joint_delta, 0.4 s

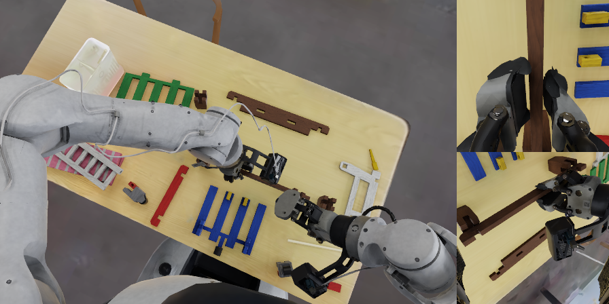R joints 26 -26 -31 -130 -105 -35 -21, 281 -69 243, -1 65 -76, 17 75 64, 120. L joints 5 -55 16 -99 25 -21 -50, 355 70 82, -1 -28 -96, -100 0 1, 11. Camera 204 42 920, 22 9 -97, 39 -92 0

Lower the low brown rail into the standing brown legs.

R500500500500500500500501 L496503499493495499490489
